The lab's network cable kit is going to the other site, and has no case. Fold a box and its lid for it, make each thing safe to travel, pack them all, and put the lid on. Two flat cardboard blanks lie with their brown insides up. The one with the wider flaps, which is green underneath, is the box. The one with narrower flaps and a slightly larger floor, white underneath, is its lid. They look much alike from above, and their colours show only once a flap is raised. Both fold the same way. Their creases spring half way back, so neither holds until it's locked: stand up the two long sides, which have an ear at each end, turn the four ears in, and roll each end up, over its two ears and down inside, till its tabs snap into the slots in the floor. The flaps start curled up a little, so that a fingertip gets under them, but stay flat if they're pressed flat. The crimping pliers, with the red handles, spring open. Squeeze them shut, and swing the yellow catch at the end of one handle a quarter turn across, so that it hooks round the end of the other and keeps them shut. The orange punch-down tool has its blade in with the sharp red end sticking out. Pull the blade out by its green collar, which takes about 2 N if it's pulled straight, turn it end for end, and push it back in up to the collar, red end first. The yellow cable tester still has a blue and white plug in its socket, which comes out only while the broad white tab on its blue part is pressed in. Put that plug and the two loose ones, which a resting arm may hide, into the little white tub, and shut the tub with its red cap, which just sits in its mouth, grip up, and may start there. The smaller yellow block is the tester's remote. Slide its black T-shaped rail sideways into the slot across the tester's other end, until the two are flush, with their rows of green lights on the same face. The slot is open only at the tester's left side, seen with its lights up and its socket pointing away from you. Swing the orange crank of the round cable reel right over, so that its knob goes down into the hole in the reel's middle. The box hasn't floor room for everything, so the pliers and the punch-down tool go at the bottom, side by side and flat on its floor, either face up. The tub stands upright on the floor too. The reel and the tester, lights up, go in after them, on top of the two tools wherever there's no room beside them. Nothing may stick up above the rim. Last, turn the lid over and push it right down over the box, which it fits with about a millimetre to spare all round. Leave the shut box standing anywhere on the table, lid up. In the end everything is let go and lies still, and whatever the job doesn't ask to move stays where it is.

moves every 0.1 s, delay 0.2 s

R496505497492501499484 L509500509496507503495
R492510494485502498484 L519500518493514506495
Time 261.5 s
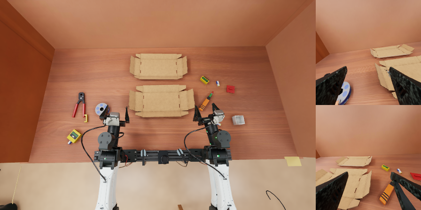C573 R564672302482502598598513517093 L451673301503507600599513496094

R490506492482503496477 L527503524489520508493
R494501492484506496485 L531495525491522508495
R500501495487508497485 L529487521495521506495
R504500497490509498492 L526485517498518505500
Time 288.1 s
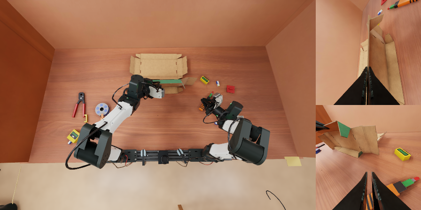C573 R572701320441532574581523554010 L507680338564547561503578437003

L499508499
L499508499
L500508499
L500508499
L500508499
L500508499
L499508499
L499508499
L499511500506500500498
L499514502514500500499
L499517501518500500499
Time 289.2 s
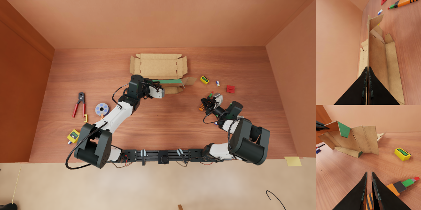C573 R572701320441532574581523554010 L507680339564545562504579439003

L499518500518500501498
L500518500517500501498
L500518500516500501499
L500515499509499501499
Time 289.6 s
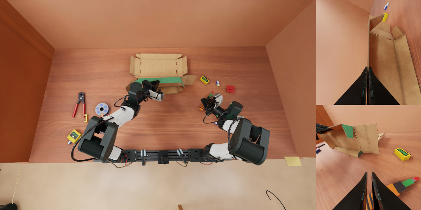C573 R572701320441532574581523554010 L506681341564526572504593463003

L500515500508499501499
L498514502510499500499
L498515502509499501499
L499513500
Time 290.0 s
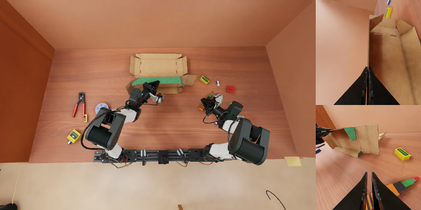C573 R572701320441532574581523554010 L506683342564512576503598483003

L499511499
L499510499496499500499
L499510499496499500499
L499510499496499500499
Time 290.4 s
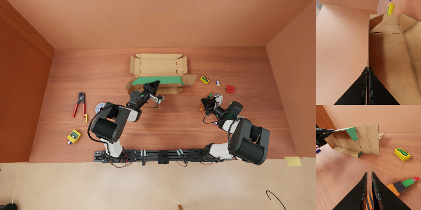C573 R572701320441532574581523554010 L507684342564506577502600491003

L499510499496499500499
L499510499496499500499
L499510499496499500499
L499509499496500500499
L499508499497500499499
L499507499
L499507499497500499499
L499507499496499499499
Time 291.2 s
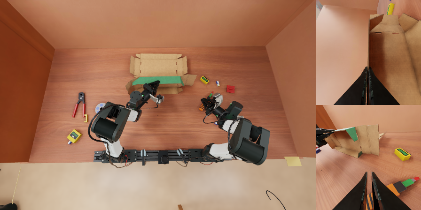C573 R572701320441532574581523554010 L507684342564505577502600492003

L499507499496499499499
L499507499496500499499
L499507499496500499499
L499507499496500499499
L499507499496500499499
L499507499496500499499
L498504497495499498499
L497500494495499497499
L497501493494499496499
L498500493493500496499
L498504497493500497499
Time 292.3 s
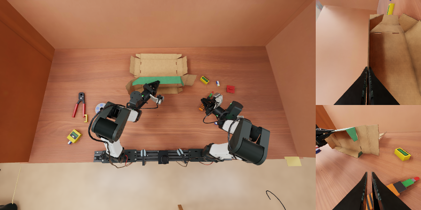C573 R572701320441532574581523554010 L507684341564505577502600492003

L498507499494500498499
L498507500495499498499
L497507500495499498499
L497507500494499498499
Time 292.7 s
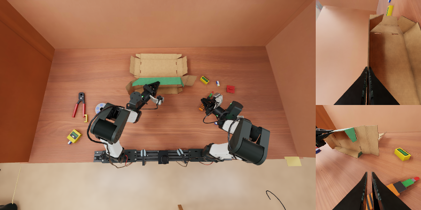C573 R572701320441532574581523554010 L507684341564506577502600491003

L498507500494499498499
L497507500495499498499
L497507500495499498499
L498507500494499498499
L498507500494499498499
L498507500495499497499
L498507499495500497499
L498507499494500498499
L498507499494499498499
L497507500494499498499
L497507500494499498499
R498497515499497502500 L498507500494499498499
R496495529498495503500 L498507500494499498499
R496491542499493504500 L498507500494499498499
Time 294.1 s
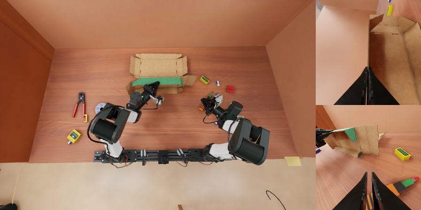C573 R572701321441532574581523554010 L507684341564506577502600491003

R494491533499494504500 L498507500494500497499
R492494533497493505500 L498507499494500497499
R490497536496492506500 L498507500494499498499
R490496537497492505500 L497507500494499498499
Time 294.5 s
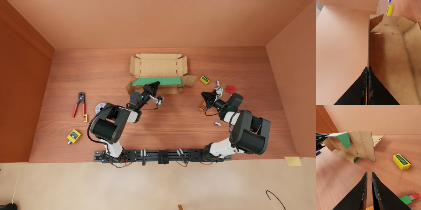C573 R572700331437532571578526558010 L507684341564506577502600491003

R490496538497492505500 L497507500494499498499
R490496540496492506500 L498507500494499498499
R490496538497492505500 L497507500494499498499
R486497537498493505500 L497507500494499498499
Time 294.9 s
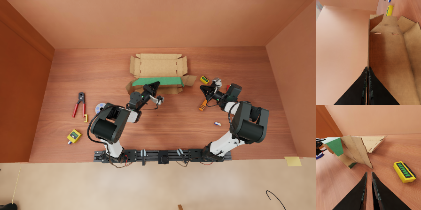C573 R571700345430531564571533562010 L507684341564506577502600491003

R483497538498494504500 L498507500494499498499
R482500524497496503500 L498507500494499498499
R483503508496499502500 L498507500495499497499
R475499498498501501500 L498507499494500498499
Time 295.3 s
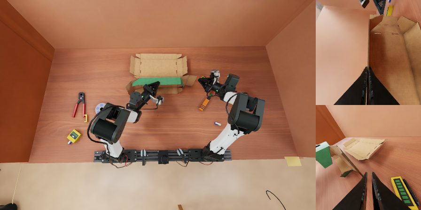C573 R568700355425530559566536566010 L507684341564506577502600491003

R465496495500503500500 L498507499494500498499
R467497481498503499506 L498507500494499498499
R477493472498505499506 L497507500494499498499
R483492467499505499514 L497507500494499498499
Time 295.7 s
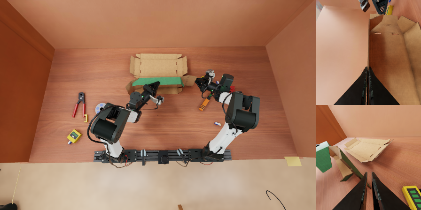C573 R561702353425529559566535566011 L507684341564506577502600491003

R481494465499505499512 L498507500494499498499
R484496478499503499506 L497507500494499498499
R480496485500505498511 L498507500494499498499
R476495489502508497510 L498507500494499498499
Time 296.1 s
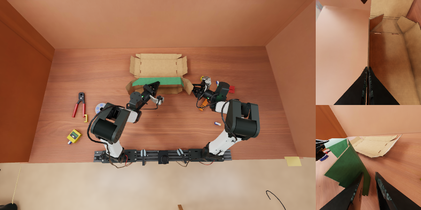C573 R555701340427530562569535564026 L507684341564506577502600491003

R468495489500507498511 L498507500494499497499
R468495494499507500507 L498507499494500497499
R469495499499509499507 L498507499494500498499
R470494501500511499500 L498507500494499498499
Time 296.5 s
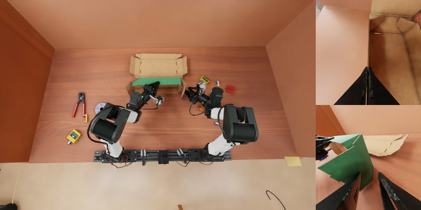C573 R547701336431531565572531562040 L507684341564506577502600491003

R474492505502515497500 L497507500494499498499
R478491509502520496500 L497507500494499498499
R488490513503522495500 L498507500494499498499
R497489516504522495500 L498507500494499498499
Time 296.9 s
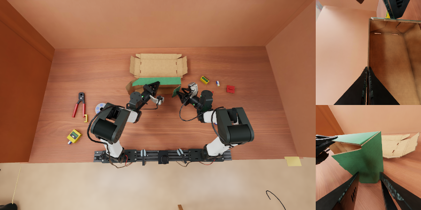C573 R534700334436532570577529557045 L507684341564506577502600491003

R498483519506520497500 L498507499495500498499
R496478521508519498500 L498507499495500497499
R495483524507522496500 L498507499494500497499
R495489527506525494500 L499507499494500498499
